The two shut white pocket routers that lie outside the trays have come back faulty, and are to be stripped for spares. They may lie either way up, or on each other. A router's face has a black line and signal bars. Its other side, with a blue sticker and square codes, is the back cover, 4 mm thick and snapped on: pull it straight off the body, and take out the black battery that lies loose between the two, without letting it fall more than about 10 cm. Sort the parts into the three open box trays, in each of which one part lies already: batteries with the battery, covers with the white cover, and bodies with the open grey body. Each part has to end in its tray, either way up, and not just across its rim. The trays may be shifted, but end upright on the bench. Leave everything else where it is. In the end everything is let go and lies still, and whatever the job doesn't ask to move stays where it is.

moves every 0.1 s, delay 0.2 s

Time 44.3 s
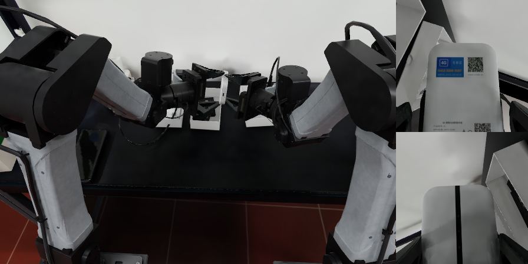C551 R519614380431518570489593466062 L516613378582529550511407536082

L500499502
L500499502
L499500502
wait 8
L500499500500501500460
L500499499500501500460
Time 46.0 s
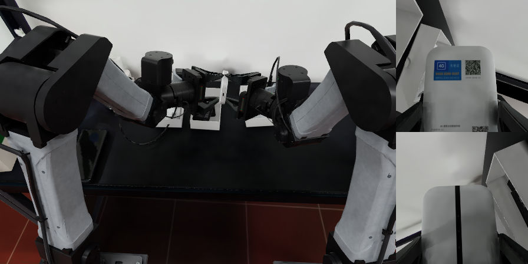C551 R519614380431518570489593466062 L516613379581529551511407536062

L500500498
L499500498
L496500498
R500501499 L494500498
L488499499
R501501499 L483498500
R500505500501498495490 L475495501
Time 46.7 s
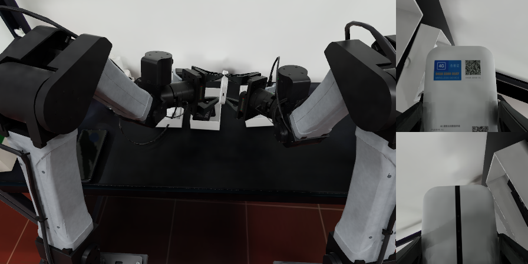C551 R519614380431518570489593466062 L515613379582528550510407536062

R499509501503497490490 L469492502
R498511501505495483490 L466483502
R496513501506494478490 L472473496
R494512499506493474490 L478470492505502513490
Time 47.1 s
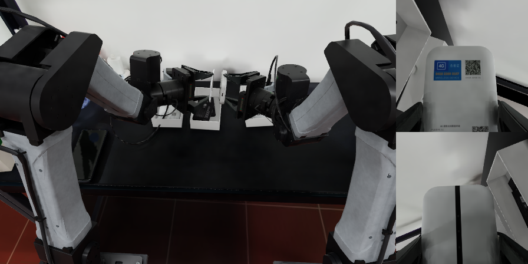C551 R519614380430518569493595468062 L508613381580529552509408538062

R493508497506493471490 L481473490508500524490
R493503497506494470490 L479485488508500535490
R496502497506495470490 L473499488507499541490
R497504497503496469490 L470517485503502544490
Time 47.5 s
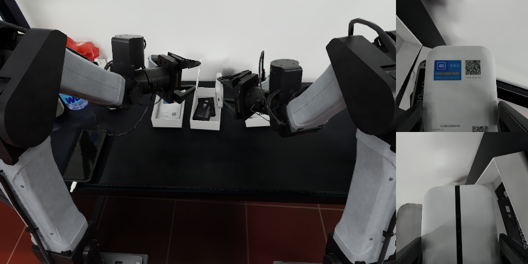C551 R516617381430529565516595474062 L500604382576535555519407532062

R499507496500496469490 L468526482500504546490
R509496494501498465490 L467528481498507547490
R520486491503499461490 L468523481499510547490
R537488487504499457490 L469520482498513546490
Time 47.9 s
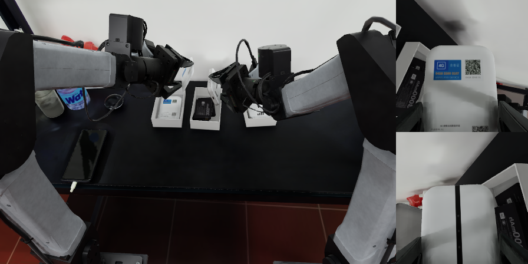C551 R513614382436542564541590483062 L492605381558557558553419527062

R547495485503498455490 L469522483497515546490
R555512483500497453490 L470526485495517545490
R559525482497496453490 L471532486492518545490
R562530484495495453490 L474534487490518542490
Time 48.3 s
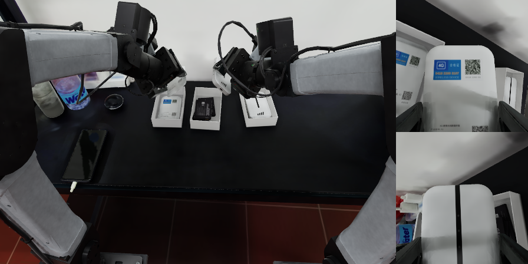C551 R519605381451554568570571493063 L486609380536576555583447518062

R561528486495493453490 L478531489489518539490
R553525491495491457490 L483523491490516532490
R547525494494490460490 L486517492491514526490
R535526498493492467490 L489515493493509518490
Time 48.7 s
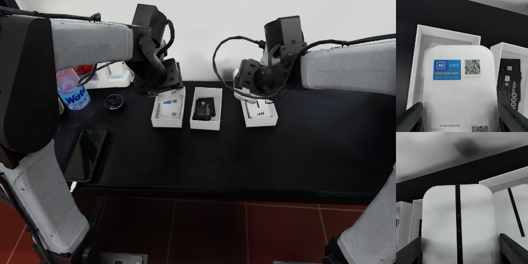C551 R534612379474570566593537497063 L481617380514588546598481506062

R526530499492493472490 L492514494494506512490
R518530498492496480490 L494514495495503507490
R514526498493498487490 L496512496496502505490
R511520499494500492490 L497509496497502504490
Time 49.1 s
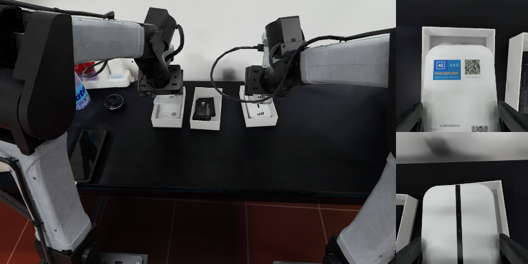C551 R542617381489575565599510505063 L479621381504591542600496498062

R508516500495501494490 L498507498498502503490
R507514501496501495490 L499506498498502503490
R508513500497501496490 L499505498498502503490
R507513499497501496490 L499505498498502503490
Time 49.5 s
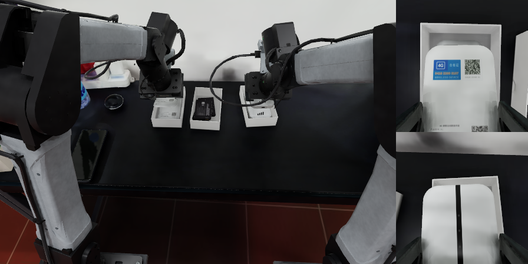C551 R543621382492578562600505507063 L479624381503592540600498497062

R507512499497501496490 L499504498498501502490
R507512498496501497490 L499503497498501502490
R507512497496501497490 L499502496498501502490
R507511497496502497490 L498501496498501502490
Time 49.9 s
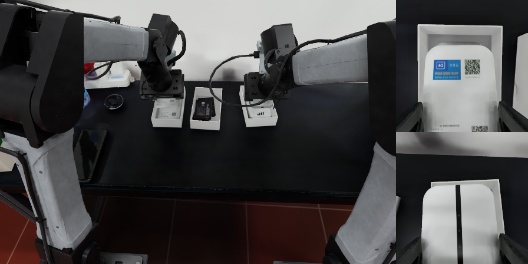C551 R543622383493577563600504507063 L479625382503592540600498497062

R506509497496501497490 L498501496498501502490
R507509496496501497490 L498501495498501502490
R507509496496502497490 L498502495498501502490
R507509495496501497490 L498502495498501502490
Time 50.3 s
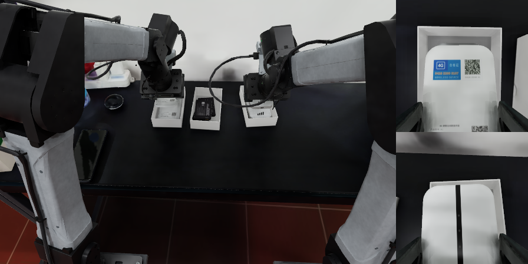C551 R543623384493578563600504507063 L479625382503592540600498497062

R507509495496501497490 L498502495498501502490
R508509495496501497490 L498502495498501502490
R507509495496501497490 L498502495498501502490
R507509495496501497490 L498502495498501502490
R507509495496501497490 L498502495
R507509495496501497490 L498502496
R507509495496501497490 L499502496
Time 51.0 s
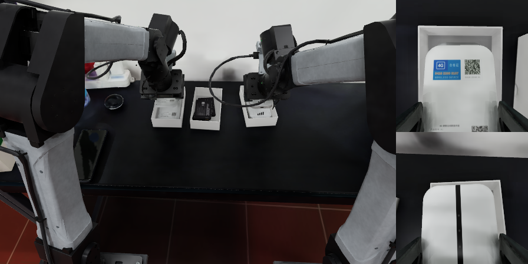C551 R543623384493577563600504507063 L479625382502592540600499497062

R506509495496501497490 L499502496
R505508495496501497490 L499502496
R504506495497501498490 L499502496
R503503496 L499502496
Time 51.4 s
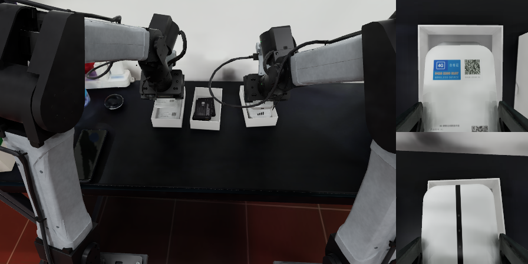C551 R543624384494578562600503507063 L479625382502592540600500496062

R503502497 L499502496
R502502497 L499502497
R502502497 L499502497
R502503497 L499501498
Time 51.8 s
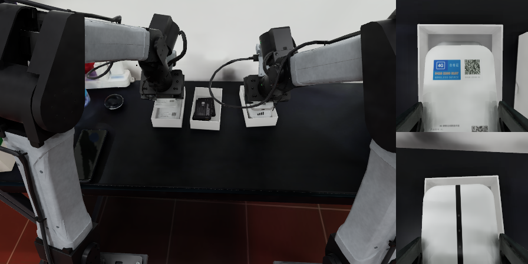C551 R544625383494579561600502507063 L479625382502592540600500496062

R502502497 L499501498
R502503497 L499501498
R502502497 L499501498
R502502497 L499501498
R502502497
R502502497
R502502497 L499501498
R502502497 L499501498
R502501498
hold
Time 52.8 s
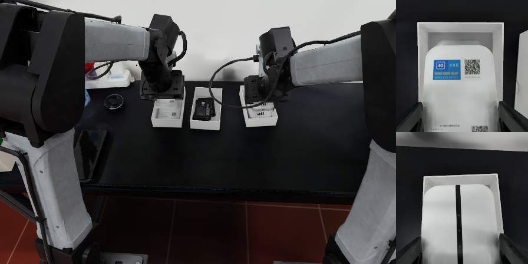C551 R544625383495579561600502506063 L479625381502592539600500496062

hold
hold
hold
hold
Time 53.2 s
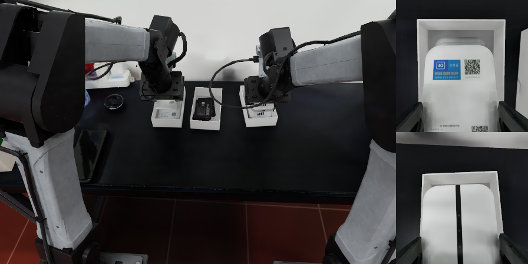C551 R544625383495580560600501506062 L479626381501592538600500496062

R500503503 L501501503501500500490
R500506505501500500490 L501504506502501500490
R500507506 L501505506
R500507505 L501507507
R500503505502500500514 L501506506502500500514
R500500505503500500505 L501506506501500500505
R500500504 L501506505
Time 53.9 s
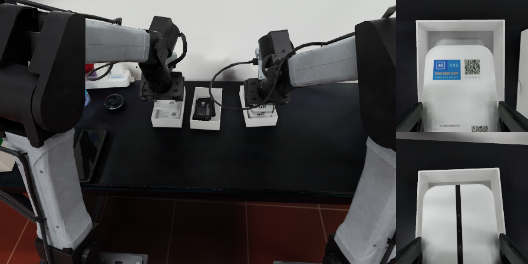C551 R544628383495580559600501506063 L479626381502592539600500495062

R500501503 L501506504
R500494502503500500500 L501497505503500499500
R499487502504500501500 L502489506505499498500
R500473497504500501500 L500475501504500498500
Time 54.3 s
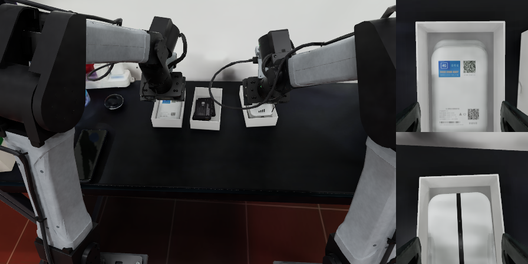C551 R544627384496579561600501506067 L479626382502592540600500495067

R501460491504500501500 L499460497504500498500
R503445481504500501509 L496445486504500499509
R505439473503500501509 L494436479504500498509
R506450470501500500513 L493444478504500499513
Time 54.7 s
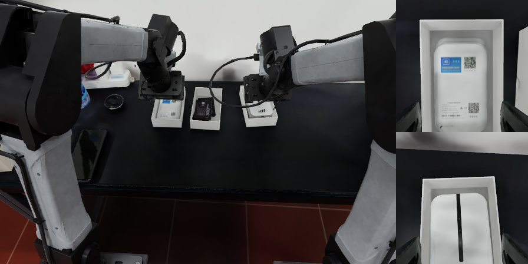C551 R544622383495578562600501506069 L478623380502592540600500495069

R506465470499500500508 L493456478502499499508
R505486478497500500500 L495475486500499500505
R503498485496500500500 L498488493
R502502490497500500500 L500492499
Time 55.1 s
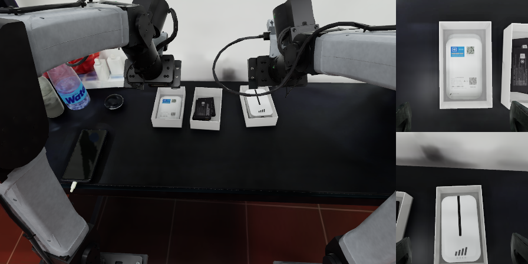C551 R546605377495575566600501506083 L476607373503590543600499495082

R501501493 L501491503
R500500494 L502490504503500499500
R500499495 L502490505503500498500
R500499495 L502489505503500498500
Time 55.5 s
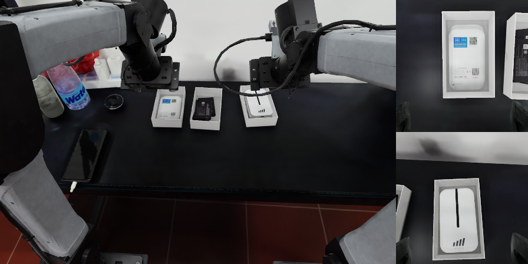C551 R546605375495577564600501506083 L475607371502591541600500495083

R500499495 L502490505503500498500
R500499495 L502490505503500498500
R500499495 L503490505503500498500
R500499495 L503490505503500498500
R500499496 L503490505503500498500
R500502497 L502490505503500498500
R500503498 L502490505503500498500
R499504498 L503490505503500498500
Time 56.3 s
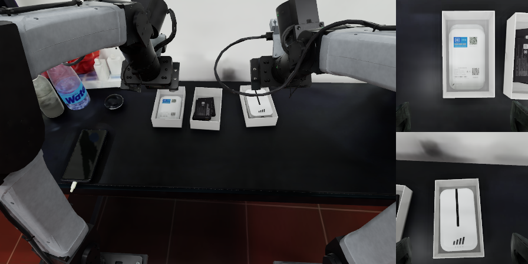C551 R547604374495576565600501506083 L475607371502591541600500495083

R499504498 L503490505503500498500
R499504498 L503490505503500498500
R499503498 L502490505503500498500
R499503498 L503490505503500498500
R499502499 L503491504503500499500
R499502499 L503492504
R499502499 L502492504
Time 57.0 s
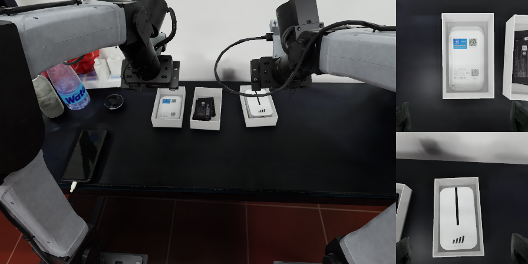C551 R547604374495576564600501506083 L475607371502591541600500495083

R499502499 L501492504
R499502499 L501493503
L501493503
L501493503
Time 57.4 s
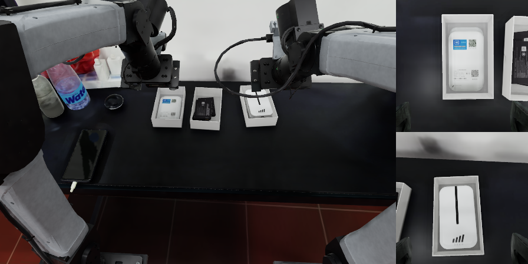C551 R547605374495577564600501506083 L476607372502591541600500495083

done
